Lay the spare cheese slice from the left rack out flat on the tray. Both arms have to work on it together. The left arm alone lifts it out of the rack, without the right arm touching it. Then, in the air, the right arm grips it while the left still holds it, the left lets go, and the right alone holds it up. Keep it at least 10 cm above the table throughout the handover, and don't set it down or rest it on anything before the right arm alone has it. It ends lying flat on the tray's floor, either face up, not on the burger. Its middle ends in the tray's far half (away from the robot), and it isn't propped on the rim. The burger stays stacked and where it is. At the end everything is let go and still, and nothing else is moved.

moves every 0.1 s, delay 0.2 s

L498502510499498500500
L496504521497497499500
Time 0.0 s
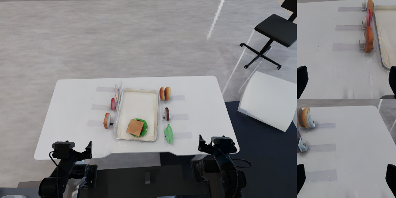C558 R571686315502554584600501497100 L419686309501558581600503497100

L493507540495494498493
L490508554493492498493
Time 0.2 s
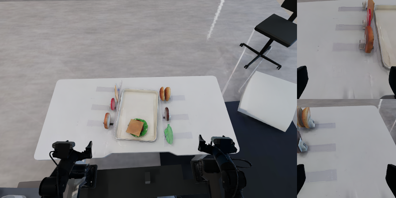C558 R571686315502554584600501497100 L419687310501559581600502497100

L493510567492492498493
L497511575491493497500
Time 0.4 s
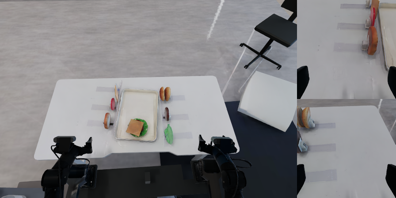C558 R571686315502554584600501497100 L417689316498563578600501501095

L510511577492497497495
L521508578492501497500
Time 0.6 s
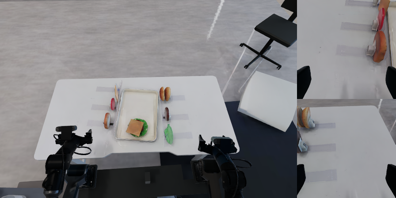C558 R571686315502554584600501497100 L415692327495568573600500506091

L534506576493503498494
L542506573493504498500
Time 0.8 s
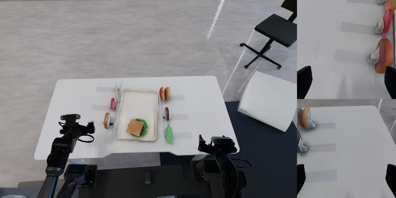C558 R571686315502554584600501497100 L416695338495574567600499508088

L548506569492503498494
L550507567491502499500
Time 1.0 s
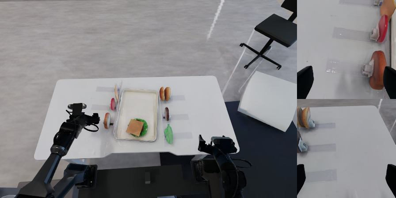C558 R571686315502554584600501497100 L421697351497578563600499506085

L549507567490499499495
L546509565489496500500
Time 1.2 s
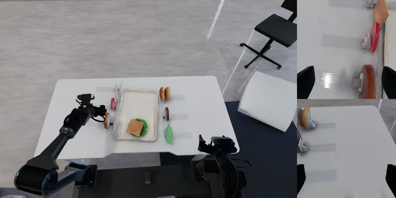C558 R571686315502554584600501497100 L428699362499582558600499504081

L536509559489494501494
L529508553489492501500
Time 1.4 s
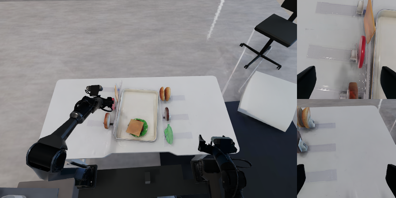C558 R571686315502554584600501497100 L436701374499585553600498504078

L519506541491492501494
L514505530493493500500
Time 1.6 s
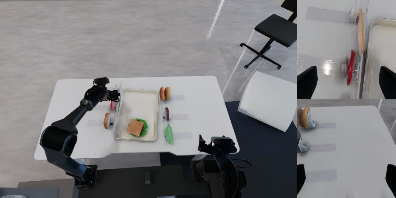C558 R571686315502554584600501497100 L441702385497588548600500507074

L510503515495496500500
L507501506497498499500
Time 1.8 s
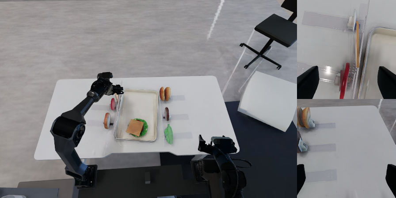C558 R571686315502554584600501497100 L443704392494590543599501512071

L505499501
L504498500
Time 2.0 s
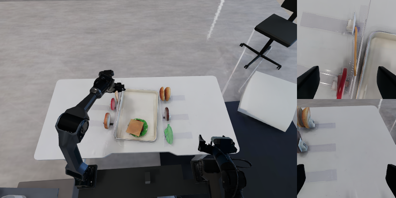C558 R571686315502554584600501497100 L444705395493591541599502514070

L504498500
L504498500
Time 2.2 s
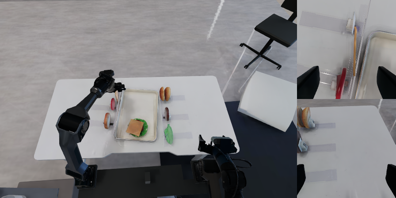C558 R571686315502554584600501497100 L444705395493591540599502514070

L503499500
L503499500
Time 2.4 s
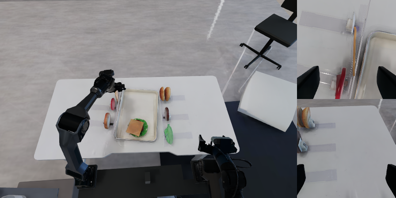C558 R571686315502554584600501497100 L445705395493591540599501514070

hold
hold
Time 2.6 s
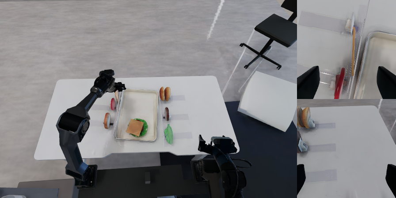C558 R571686315502554584600501497100 L445704395493591540599501514070

hold
hold
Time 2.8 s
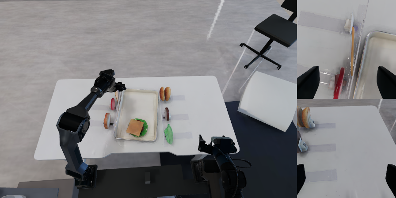C558 R571686315502554584600501497100 L445704395493591540599501514070

hold
L501507506501501500470
L502514513501502500470
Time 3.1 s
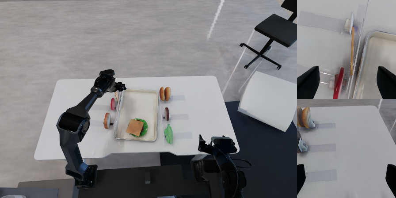C558 R571686315502554584600501497100 L445704395493591540599501514070

L503530524501503500483
L502542533502504500500
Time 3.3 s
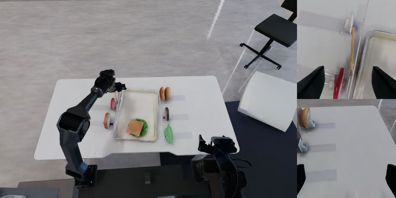C558 R571686315502554584600501497100 L446706395493592540599501514050

L500540530502504500500
L498533524502503500500
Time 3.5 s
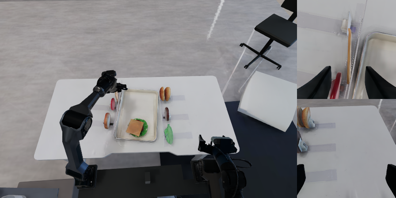C558 R571686315502554584600501497100 L447711398494592539599501513041

L498517515
L498506511
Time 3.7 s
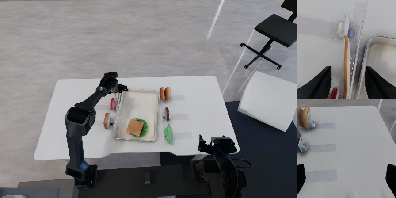C558 R571686315502554584600501497100 L447719402494592539599502511040

L498498507502501500494
L498495505502501500494
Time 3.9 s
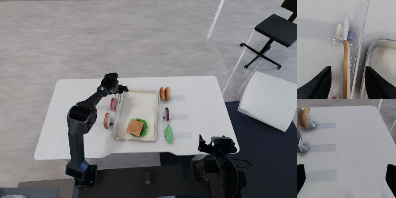C558 R571686315502554584600501497100 L447723404494592539599501511040

L498495503502501500462
L497497502501500500465
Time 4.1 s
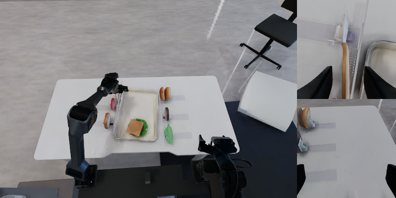C558 R571686315502554584600501497100 L447722405495592539599501511037

L497497502501500500480
L497497502
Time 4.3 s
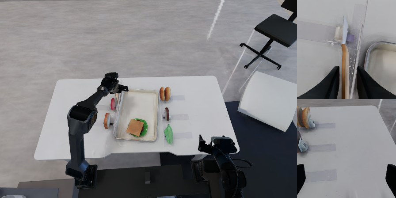C558 R571686315502554584600501497100 L447722405495592539599501511012

L497497502
L498497502
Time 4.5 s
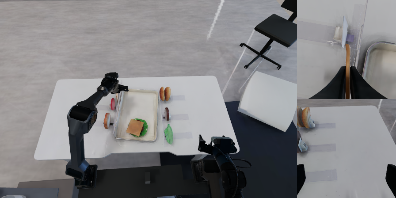C558 R571686315502554584600501497100 L447722405495592539599501511004

L498498502
L499498501
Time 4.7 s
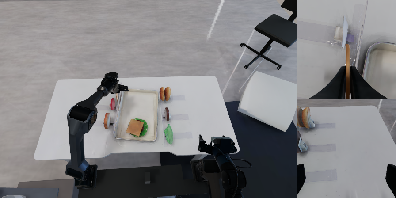C558 R571686315502554584600501497100 L447722405495592539599501511005

L500498501
L500498501
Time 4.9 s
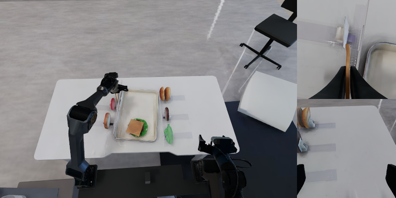C558 R571686315502554584600501497100 L446722405495592539599501511005

hold
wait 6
R499499510500498498495 L500490500
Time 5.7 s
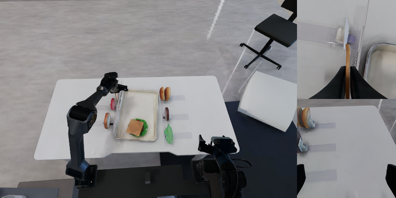C558 R571686315502554584600501497100 L446722405495592540599501511005

R499497521499496495495 L500480500
R498495540499491490491 L500461499
R497494554498488487494 L500448497
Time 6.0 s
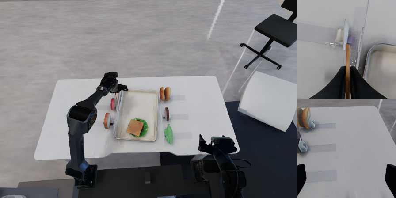C558 R571686316502554584600500498097 L446720406495591541599501510005

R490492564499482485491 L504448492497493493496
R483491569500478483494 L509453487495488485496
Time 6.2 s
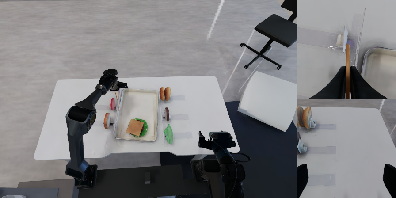C558 R571685322501555583600495502091 L447714407495591542599500510005

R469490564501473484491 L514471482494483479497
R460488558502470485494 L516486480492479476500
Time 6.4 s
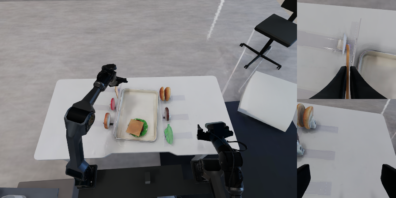C558 R569685332497558582598487512086 L448704407498591542599497513002

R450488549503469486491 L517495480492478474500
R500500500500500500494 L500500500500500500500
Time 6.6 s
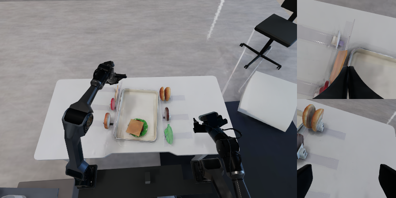C558 R563684342489559580594479528080 L450698405505591541596485522000

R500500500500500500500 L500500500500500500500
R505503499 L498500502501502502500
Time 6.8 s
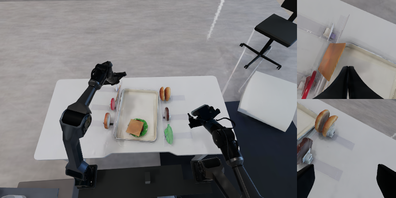C558 R557683348481559578587473541075 L452696402512591540591474532000

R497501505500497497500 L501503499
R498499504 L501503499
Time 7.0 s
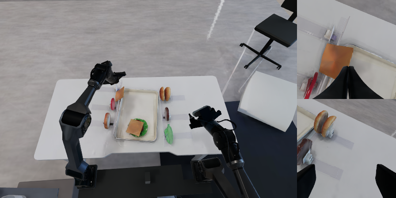C558 R558683347483559579589475538073 L451695403510591541592476530000

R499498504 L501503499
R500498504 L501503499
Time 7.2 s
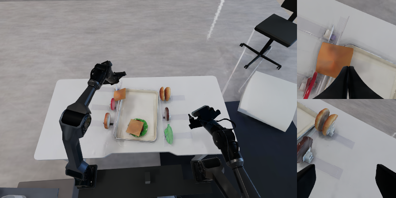C558 R558683347483560578588473540073 L452695403511590541592475530000

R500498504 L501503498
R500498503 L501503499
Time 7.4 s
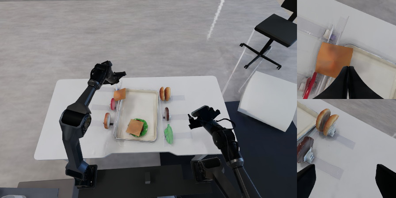C558 R558683347482560578588473540073 L452695403511590541592475530000

R500498502 L500503499
L500503499
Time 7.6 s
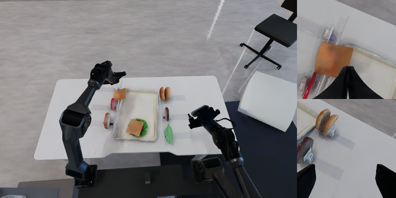C558 R557683347482559579588473540073 L452695403511590541592475530000

L500503499
L500503499
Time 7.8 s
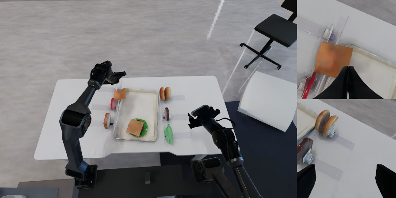C558 R557683348482559579588473540073 L452695403511590541592475531000

L500502500
hold
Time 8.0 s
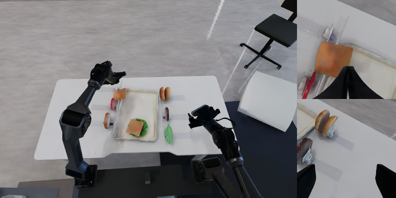C558 R558683348482559579587472540073 L452695403511591541592475531000

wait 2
L499510499499503499540
L497520499498506498540
L495536497496512495540
